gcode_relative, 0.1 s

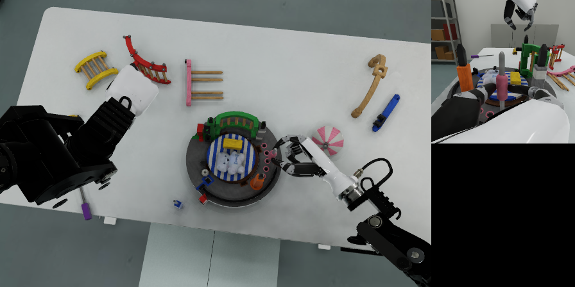R 383 -104 65, 0 100 -1, 100 0 1, 13, tips -25 137 199, -32 170 214, -39 127 163, -60 130 156, -82 134 150. L 445 198 121, -1 14 -99, 93 -36 -6, 31, tips 28 113 189, 30 180 200, 37 127 148, 58 132 142, 80 136 135. Camera 184 -1 773, 29 4 -96, 9 -100 -1

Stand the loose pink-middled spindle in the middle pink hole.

T1 G91 G1 X0.1 Y0.2 Z-0.5 A0.0 B0.0 C0.0 S0.0
T2 G91 G1 X0.0 Y0.0 Z0.0 A0.0 B0.0 C0.0 S35.2
